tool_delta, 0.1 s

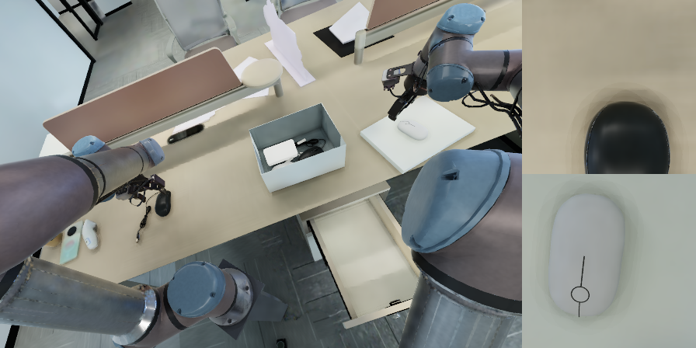R 304 640 591, -13 97 19, -77 2 -64, 87. L -603 686 415, 0 100 0, -97 0 -23, 82. Camera 1012, -21 82 53, 97 25 0

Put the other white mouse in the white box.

R550467506502503518501 L500500500500500500501
